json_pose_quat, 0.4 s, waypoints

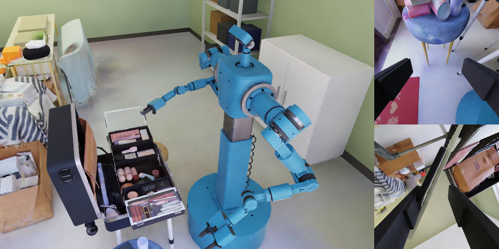R 443 -532 207, 91 28 -30, -15 90 41, 38. L 331 409 14, 74 -1 -67, -2 -100 0, 72. Base. Camera 663 1198 1284, -24 -79 -56, -96 30 0
{"right": {"position": [0.443, -0.532, 0.207], "rotation": [0.553, 0.057, 0.803, 0.216], "gripper": 0.038}, "left": {"position": [0.331, 0.409, 0.014], "rotation": [0.003, 0.915, -0.008, 0.404], "gripper": 0.072}, "base": [0.000, 0.000, 0.000]}

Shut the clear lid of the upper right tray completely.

{"right": {"position": [0.441, -0.506, 0.223], "rotation": [0.573, -0.034, 0.805, 0.154], "gripper": 0.031}, "left": {"rotation": [0.001, 0.915, -0.008, 0.404]}, "base": [0.000, 0.000, 0.001]}
